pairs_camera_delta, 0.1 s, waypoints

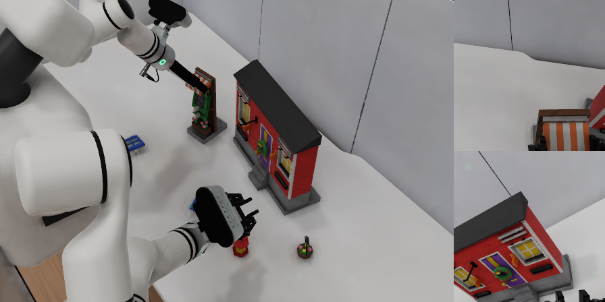R 43 110 1027, 56 -19 81, 48 87 -13, 22. L -76 -158 1248, 40 26 88, 72 51 -48, 54. Camera 989, 0 -68 -73

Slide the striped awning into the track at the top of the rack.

R: position x=+0 y=+0 z=+0 rotation rx=+0.1 ry=-0.2 rz=+0.1 grip=-1 | L: position x=+0 y=+0 z=+0 rotation rx=+0.5 ry=-0.2 rz=-0.3 grip=+8
